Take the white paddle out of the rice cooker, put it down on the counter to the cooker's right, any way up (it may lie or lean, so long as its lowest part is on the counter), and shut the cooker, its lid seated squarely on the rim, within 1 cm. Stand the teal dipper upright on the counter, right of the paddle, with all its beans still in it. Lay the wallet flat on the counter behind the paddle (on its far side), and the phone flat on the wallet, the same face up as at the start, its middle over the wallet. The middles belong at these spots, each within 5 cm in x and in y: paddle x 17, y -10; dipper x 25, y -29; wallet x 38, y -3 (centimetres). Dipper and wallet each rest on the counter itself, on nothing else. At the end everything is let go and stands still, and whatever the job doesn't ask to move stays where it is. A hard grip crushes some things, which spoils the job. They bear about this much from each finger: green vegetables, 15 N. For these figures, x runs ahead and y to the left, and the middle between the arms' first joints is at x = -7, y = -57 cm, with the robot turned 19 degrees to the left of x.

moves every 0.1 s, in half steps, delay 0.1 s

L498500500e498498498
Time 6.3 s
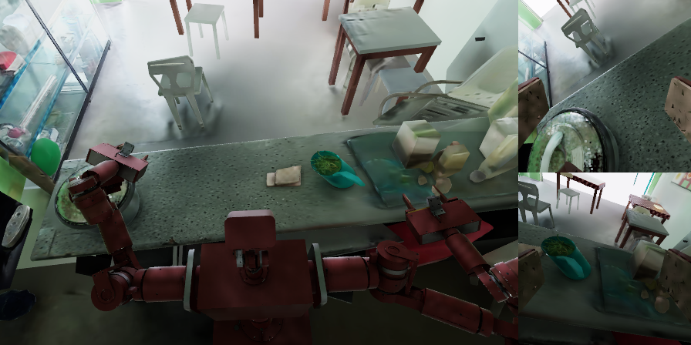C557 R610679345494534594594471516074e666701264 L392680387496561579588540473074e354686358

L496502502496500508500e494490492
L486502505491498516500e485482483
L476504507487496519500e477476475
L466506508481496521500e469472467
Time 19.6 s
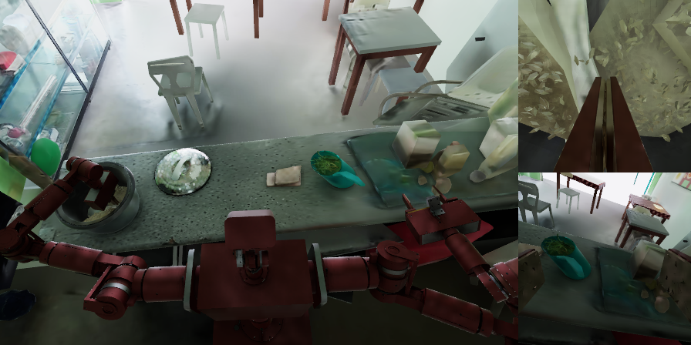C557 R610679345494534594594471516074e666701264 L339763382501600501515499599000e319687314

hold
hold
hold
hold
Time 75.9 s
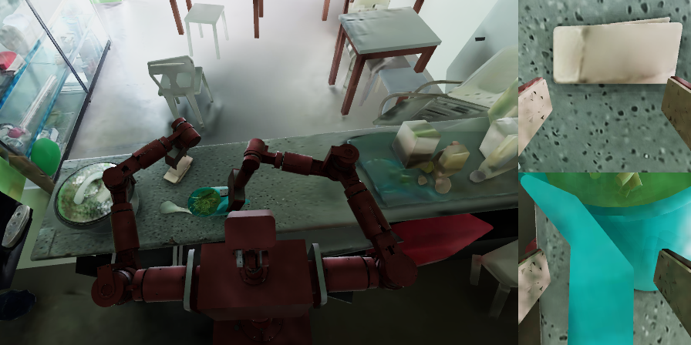C557 R461756377462593496492501600066e560689373 L401756431472595511540501591070e377690368

R518446501
R530412503
R538392504
R530410503
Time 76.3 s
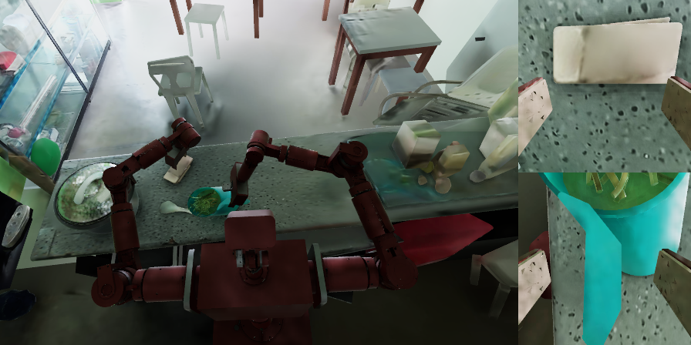C557 R466743378463593496492501600066e563683373 L401756431472595511540501591070e377690368

R520436503
R510470502
R502492502
hold
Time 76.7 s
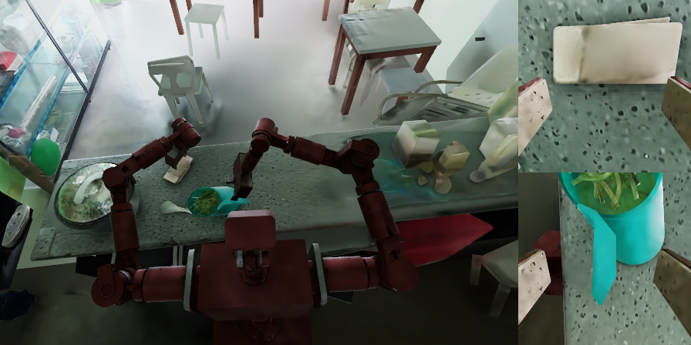C557 R469732378463593497492500600066e566677371 L401756431472595511540501591070e377690368

hold
hold
hold
hold
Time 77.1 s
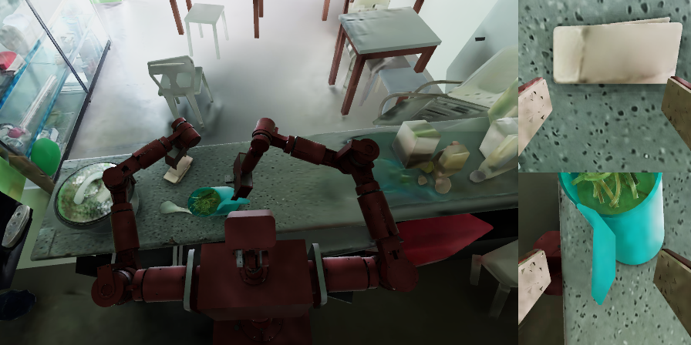C557 R469732378463593497492500600066e566677371 L401756431472595511540501591070e377690368

hold
hold
hold
hold
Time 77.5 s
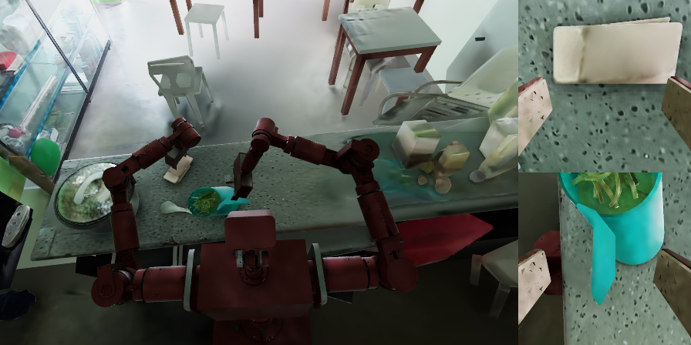C557 R469732378463593497492500600066e566677371 L401756431472595511540501591070e377690368

hold
hold
hold
hold
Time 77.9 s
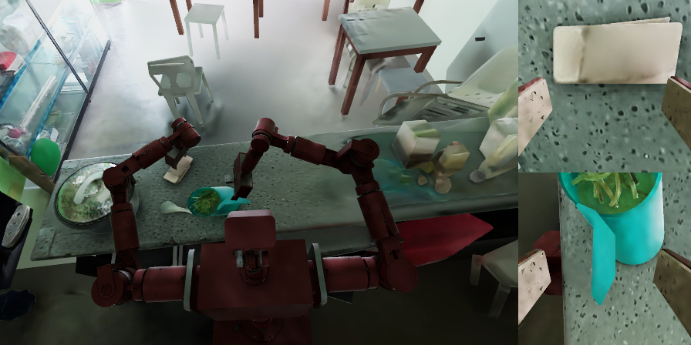C557 R469732378463593497492500600066e566677371 L401756431472595511540501591070e377690368

done
